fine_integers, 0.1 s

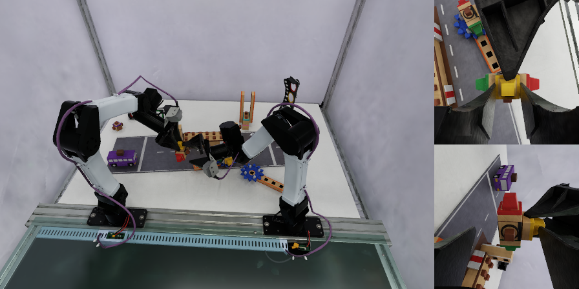R 220 73 117, -19 96 -22, 9 24 97, 87. L 234 108 152, -13 -83 -54, -99 14 2, 31. Camera -459 -83 819, 72 5 -69, 6 -100 -1
21951,7321,11709,782,-23001,-18232,8658,23431,10764,15155,14832,-16937,7900,3099

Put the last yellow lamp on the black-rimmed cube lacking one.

22875,9394,14153,1355,-22754,-19326,8628,23188,9966,15712,14349,-16882,8194,0
